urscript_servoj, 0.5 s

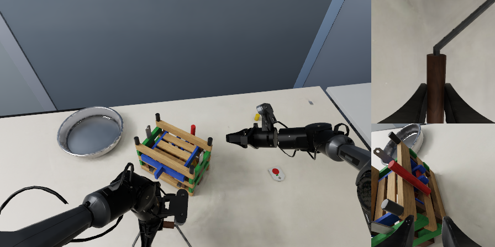R joints -5 107 -64 73 55 -75, 430 -176 158, 41 79 -45, 51 -61 -61, 26. L joints -38 101 -60 -11 51 62, 223 56 81, -1 -16 -99, -99 17 -2, 18. Camera 0 7 746, 65 -7 -76, -10 -99 0
servoj([-0.0869, 1.8737, -1.1144, 1.2730, 0.9650, -1.3106]) # right
rq_move(189) # right
servoj([-0.6627, 1.7618, -1.0508, -0.1866, 0.8889, 1.0844]) # left
rq_move(210) # left

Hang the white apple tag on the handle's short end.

rq_move(190) # right
servoj([-0.7107, 1.5789, -1.0275, -0.0210, 0.7460, 1.1660]) # left
rq_move(246) # left
